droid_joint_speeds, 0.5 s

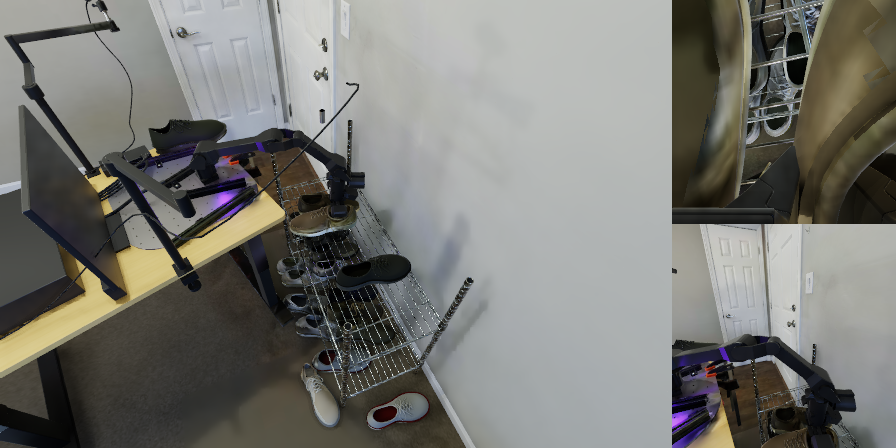R joints -39 169 128 -52 -4 -7, 386 -301 -177, 1 9 -100, -53 -84 -8, 7. Camera -214 -1031 818, 42 50 -76, 77 -64 0

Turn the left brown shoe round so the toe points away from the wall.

[0.00, 0.08, 0.03, 0.05, 0.00, 0.00, 1.00]
